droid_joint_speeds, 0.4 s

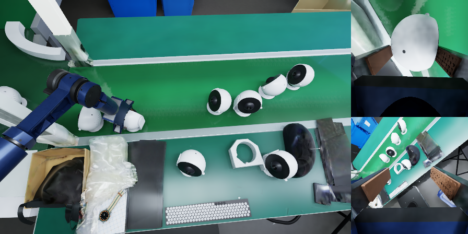R joints 98 -44 -150 -58 -144 -85, 240 -507 461, 57 -1 -82, -52 -78 -35, 75. L joints 6 87 -15 79 -64 86, 665 184 91, 22 -4 -97, 91 -36 22, 73. Camera 367 1 780, 40 -2 -92, -3 -100 1

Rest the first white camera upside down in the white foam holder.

[0.00, 0.00, 0.00, 0.00, 0.00, 0.00, 0.00, -0.05, -0.09, -0.15, 0.02, -0.04, -0.07, 0.56]
